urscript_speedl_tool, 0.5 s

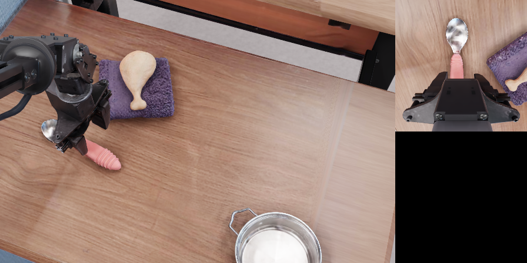R -139 573 359, 0 100 4, 52 -3 86, 37. Camera 620, 0 85 53, 100 0 0

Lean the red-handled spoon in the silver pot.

speedl(in_tool([0.003, 0.009, 0.032, -0.01, 0.00, 0.00]), a=5)
rq_move(81)
